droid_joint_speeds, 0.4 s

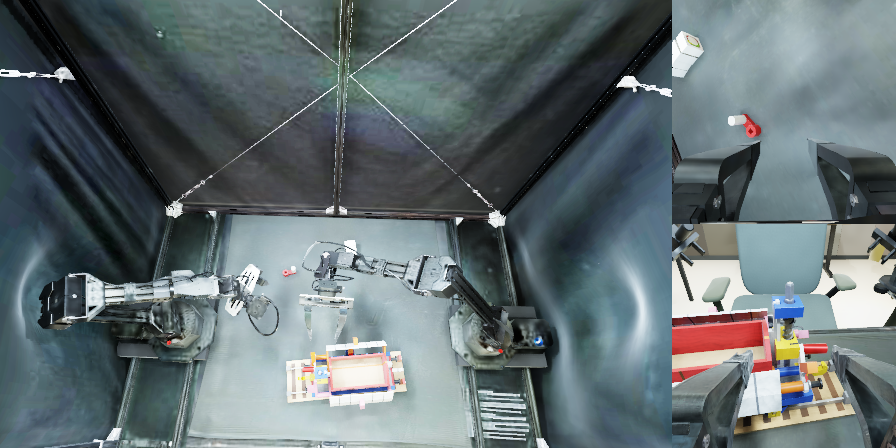R joints -20 42 -16 76 101 -121, -45 28 181, -99 5 -13, 4 100 3, 62. L joints 18 -29 60 8 28 48, 104 220 108, 21 -46 -86, -76 48 -44, 41. Camera -229 15 1235, 45 -1 -89, 2 -100 2

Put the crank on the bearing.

[0.00, 0.00, 0.00, 0.00, 0.00, 0.00, 0.01, 0.33, 0.36, -0.16, -0.33, -0.05, -0.13, 0.32]
